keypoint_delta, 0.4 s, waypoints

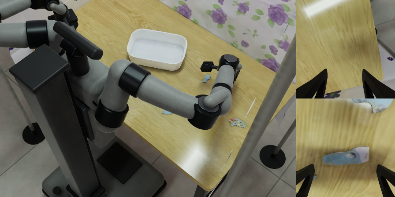R 312 1233 863, 2 100 0, 43 -1 90, 89. L -332 1114 1048, 0 100 0, -88 0 -47, 50. Base. Camera 1260, 0 84 55, 100 0 0

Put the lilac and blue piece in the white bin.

R498515502499500496502500505 L500500500496500498504500502 B500500500
